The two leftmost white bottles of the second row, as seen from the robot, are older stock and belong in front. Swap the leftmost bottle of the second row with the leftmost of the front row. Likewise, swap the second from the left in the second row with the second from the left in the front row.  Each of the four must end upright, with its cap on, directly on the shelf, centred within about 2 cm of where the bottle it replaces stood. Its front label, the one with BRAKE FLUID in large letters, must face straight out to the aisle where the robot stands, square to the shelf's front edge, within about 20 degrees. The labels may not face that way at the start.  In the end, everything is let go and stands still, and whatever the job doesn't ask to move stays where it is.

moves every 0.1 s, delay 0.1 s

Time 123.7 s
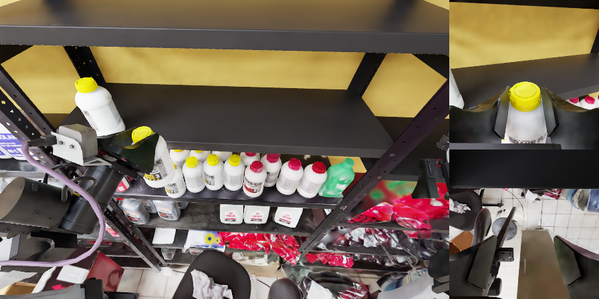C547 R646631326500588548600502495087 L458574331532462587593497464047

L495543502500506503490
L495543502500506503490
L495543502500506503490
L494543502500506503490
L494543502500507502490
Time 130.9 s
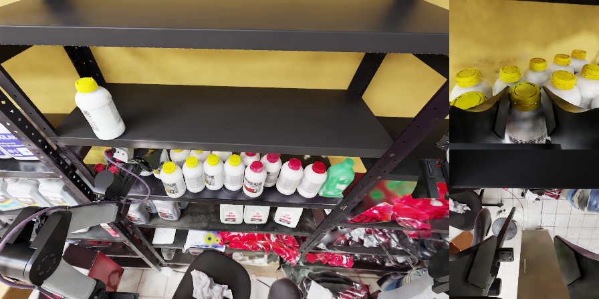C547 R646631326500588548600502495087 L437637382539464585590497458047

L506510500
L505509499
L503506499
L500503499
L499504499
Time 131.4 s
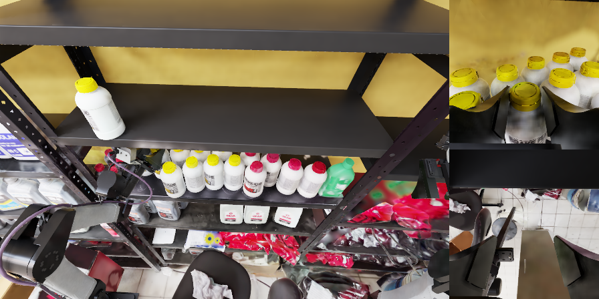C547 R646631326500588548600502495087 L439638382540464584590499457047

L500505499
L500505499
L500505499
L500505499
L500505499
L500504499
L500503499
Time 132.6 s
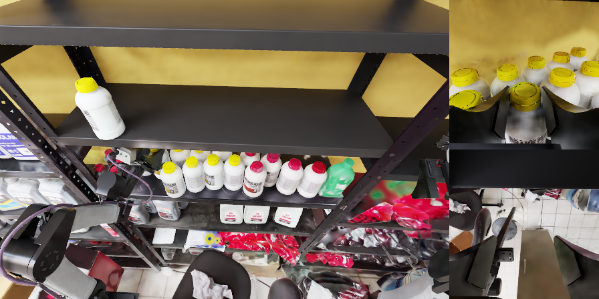C547 R646631326500588548600502495087 L438635381539459583591500458057

L502514503493500501500
L502522505490500502500
L502523506489500503500
L499523498489501503500
L495521490490501503500
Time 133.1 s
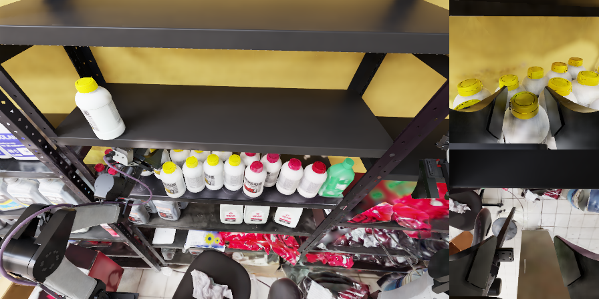C547 R646631326500588548600502495087 L438634381538458582591501458056

L491518479492501502500
L488516473493501502500
L487515471492502502500
L485515471492502502500
L485514469490502502500
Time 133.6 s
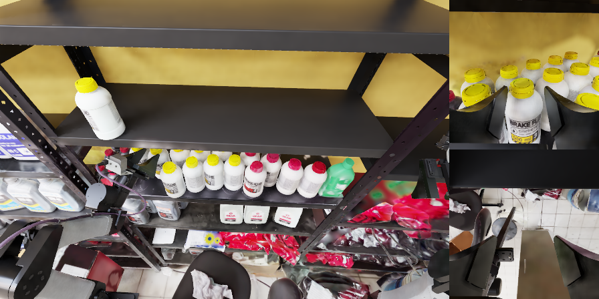C547 R646631326500588548600502495087 L433633368537459583591501459056

L486516468488502502500
L492517465488503502510
L498520464488504502510
L505522465488504502507
L510521467489503501500
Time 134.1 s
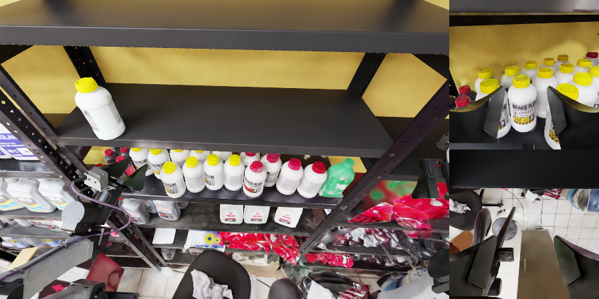C547 R646631326500588548600502495087 L430627351538456582591502459065

L520522477490504501500
L526525487489503502500
L518530500488501503500
L515529505489500504500
L513524507492500503500
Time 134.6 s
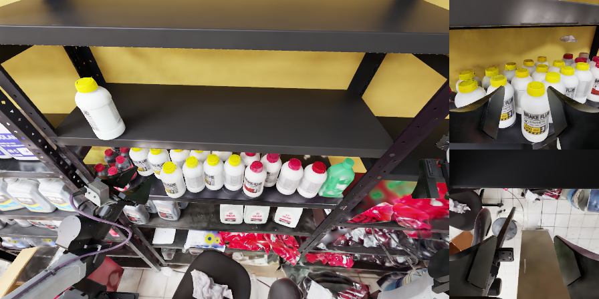C547 R646631326500588548600502495087 L439626344543456579588500452065

L516523507493502503500
L516518506494502503500
L509512505496501502500
L506508505497501502500
L506509507497500502500
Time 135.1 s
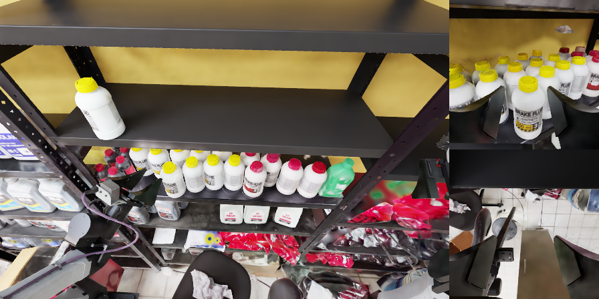C547 R646631326500588548600502495087 L444630345546460579586499449065

L507511509496501503500
L508510509497501502500
L508508509497501502500
L507504507
L505501505
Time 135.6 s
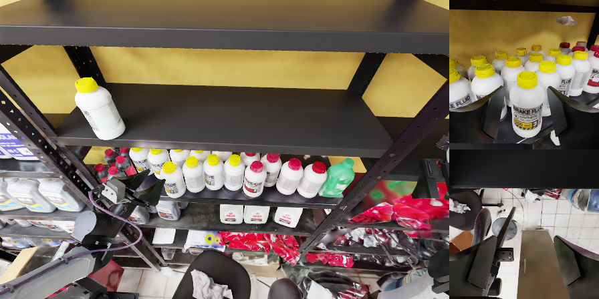C547 R646631326500588548600502495087 L446635347548464580586498448065

L503498504
L503499504
L503499505
L502500505
L502501504
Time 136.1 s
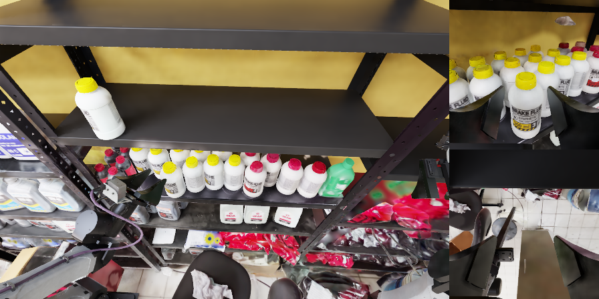C547 R646631326500588548600502495087 L446633347548463580586499448065

L501504503
L501504502
L501504501
L501503501
L500504501
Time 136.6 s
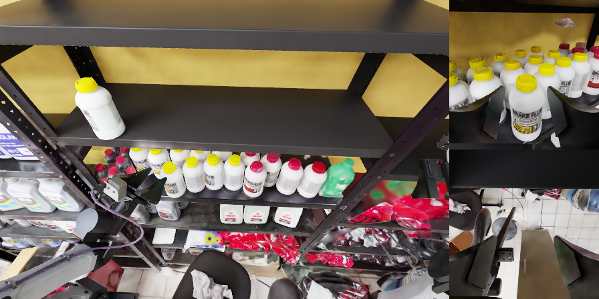C547 R646631326500588548600502495087 L446633348548463580586499448065

L500503501
L500502500
hold
hold
hold
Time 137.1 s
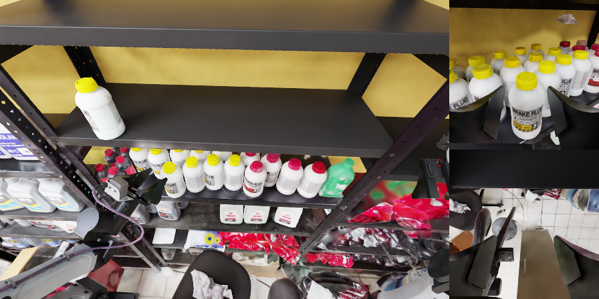C547 R646631326500588548600502495087 L447635348548465580586499448065

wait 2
L503497505502500499500
L506495510503499499500
L511496516503499499500
L513493517504499498500
L513491517505499498500
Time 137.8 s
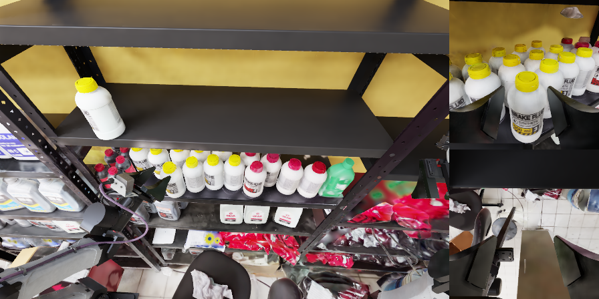C547 R646631326500588548600502495087 L450637353549468581586499448065

L511490515505498497500
L508490511505498497500
L505492507505499497500
L503495506505499498500
L503496505504499498500
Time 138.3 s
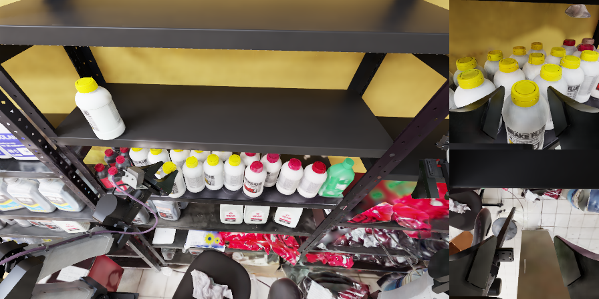C547 R646631326500588548600502495087 L454637358548467581586499449065

L502498503504499498500
L502498502503499498500
L502499502503499498500
L502500502
L501498501
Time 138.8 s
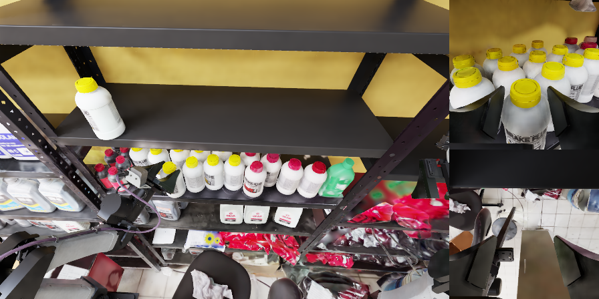C547 R646631326500588548600502495087 L455640360548467581586499449065

L500496500503500499500
L499494499503500499500
L499494499503500499500
L500494499503500499500
L500494499503500499500
L500495499
L500496499
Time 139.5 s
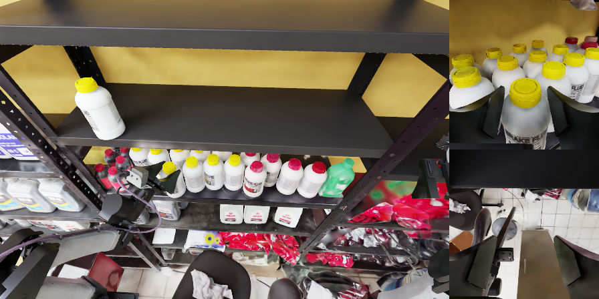C547 R646631326500588548600502495087 L455639360548466581586499449065

hold
hold
hold
L500502500
L500502500
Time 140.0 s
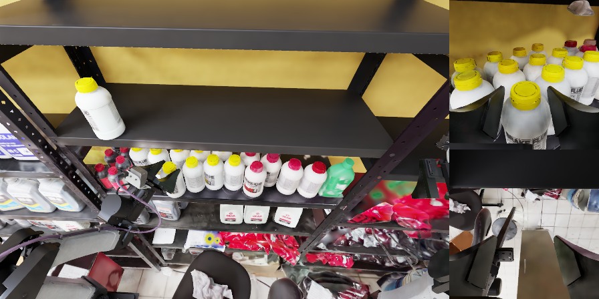C547 R646631326500588548600502495087 L455638360547464580586500449065

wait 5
L500502500499500500460
L500502500499500500460
L500502500499500500460
L500503501499499500460
L500503501499499500460
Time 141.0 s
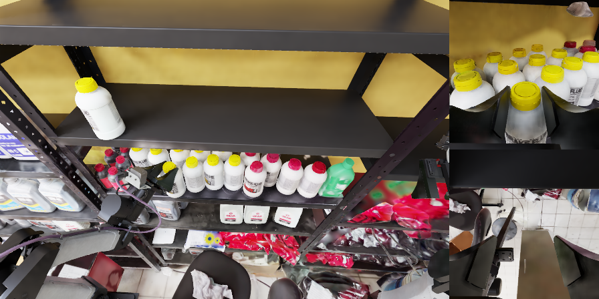C547 R646631326500588548600502495087 L455638360548464580586499449047

L500503501499499500460
L500503501
L500503501
L500495501
L500488500
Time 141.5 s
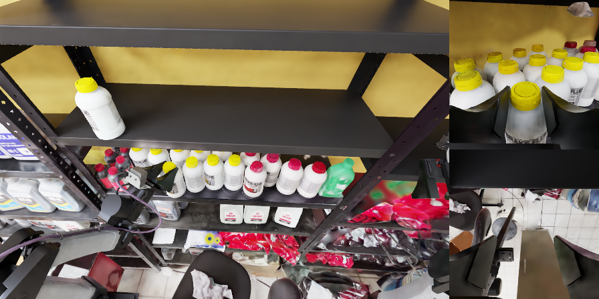C547 R646631326500588548600502495087 L455638360547464581586499449047

L500488500
L500489500
L499489499
L499489498
L499489498
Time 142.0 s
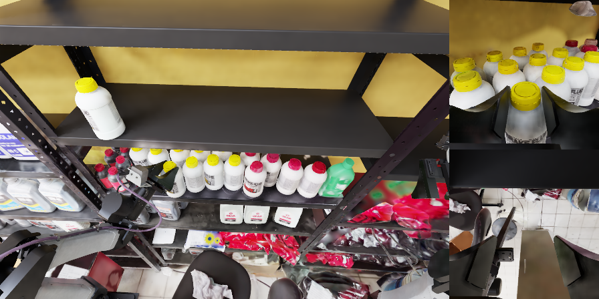C547 R646631326500588548600502495087 L455638361547466581586499449047

L499489498
L499489498
L499489498
L499490498503500499490
L499490499503500498490
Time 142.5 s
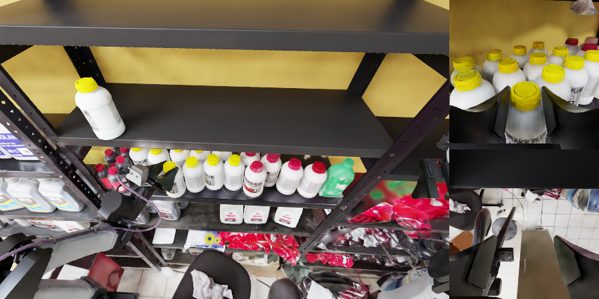C547 R646631326500588548600502495087 L455638361547468582586499450047

L499490499503500498490
L499490499503500498490
L499490499503500498490
L499490499503500498490
L499490499503500498490
L499490499503500498490
L499490499503500498490
L499490499503500498490
L499491499503500498490
L499491499503500498490
L499491499503500498490
L499491499503500498490
L499491499503500499490
L499491499503500499490
L500492499503501499490
L500493499503501499490
L501494499
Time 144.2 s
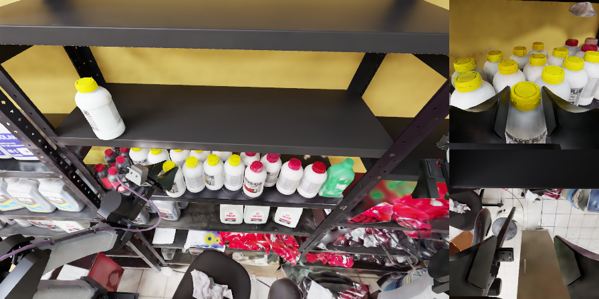C547 R646631326500588548600502495087 L455637361547467582586499450047

L501495498
L501495498
L500496499
L501497499
L501498499
hold
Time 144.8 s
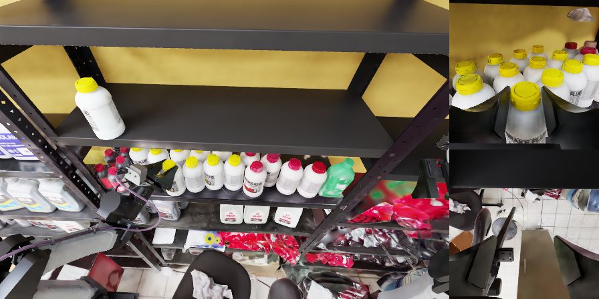C547 R646631326500588548600502495087 L455636360547465581586499450047

hold
L501502500
hold
hold
hold
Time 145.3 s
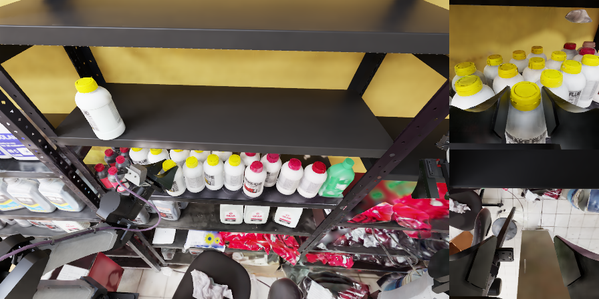C547 R646631326500588548600502495087 L455635360548465581586500449047

hold
L494500505499493500490
L489499509499486500490
L484496512499478500490
L481495514499473501490
L482497514498473501490
L483501514497474501490
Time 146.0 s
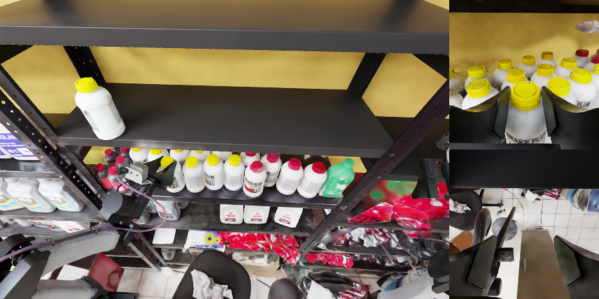C547 R646631326500588548600502495087 L453631362532461586594499465047

L488510512497479502490
L494518510497484502490
L497526508496490503490
L498526506496494503490
L498521503497496503490
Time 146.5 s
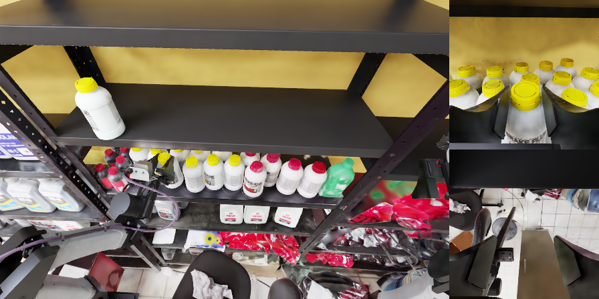C547 R646631326500588548600502495087 L450631365515460590598497482047

L500521502497498503490
L501525502495498505490
L502530502494499506490
L503533502493499506490
L503532502493500506490
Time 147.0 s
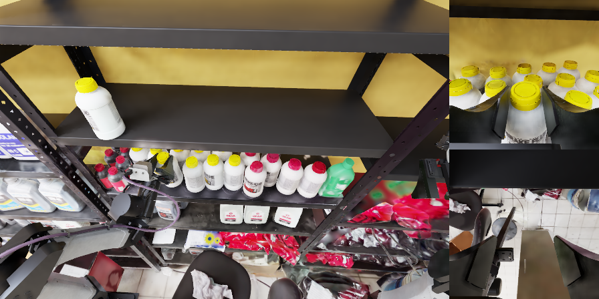C547 R646631326500588548600502495087 L449631366513459590599496484047

L503531501493500506490
L503530500493500506490
L502530500493500506490
L502530501493500506490
L502530501493500506490
L502528500494500506490
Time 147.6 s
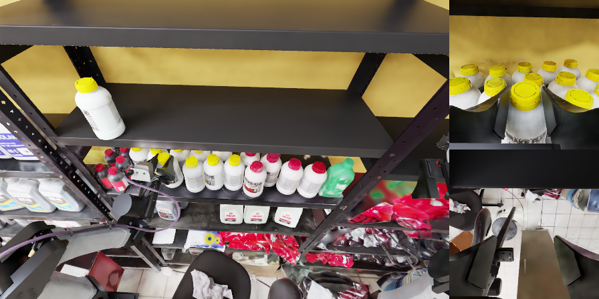C547 R646631326500588548600502495087 L449635366514461591599498484047

L502521500495500505490
L501511500497500503490
L501504500
L501504500
L500504500
L500503500
L500504500
L500504500
L500503500
L500503500
L500503500
L500503500
L500503500499500501520
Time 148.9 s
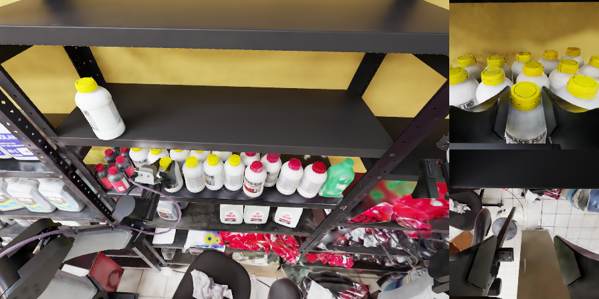C547 R646631326500588548600502495087 L450638366515464592599500484047

L500503500499500501520
L500503500499500501518
L501507501
L501511503497500502500
L501511503497500503500
